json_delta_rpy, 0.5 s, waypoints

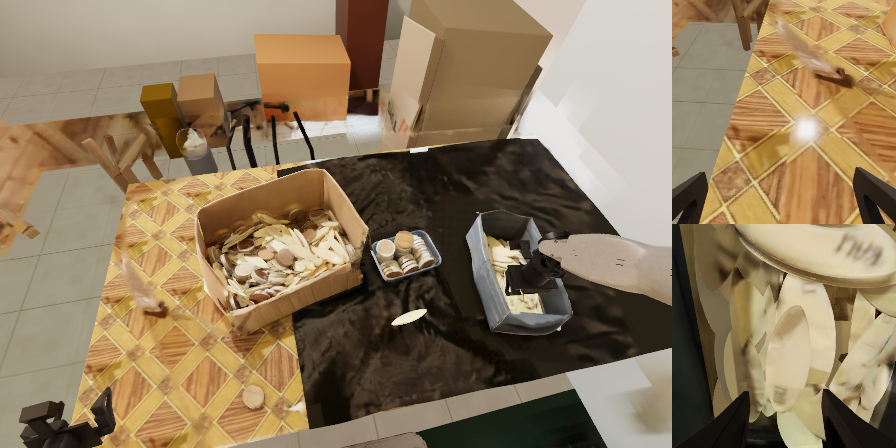R 435 -500 61, 0 -1 -100, -16 -99 1, 44. L 355 536 112, 88 9 -47, 9 -100 -1, 89. Base. Head -11 55. Camera 168 47 886, 56 -11 -82, -18 -98 1

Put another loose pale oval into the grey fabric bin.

{"right": {"position": {"x": -1.3, "y": -0.7, "z": 71.7}, "rotation": {"roll": 1.1, "pitch": -2.6, "yaw": 0.2}, "grip": 0.56}, "left": {"position": {"x": 0.2, "y": -0.2, "z": -0.2}}, "base": {"forward": -0.1, "left": -0.1, "turn_left": 0.0}}
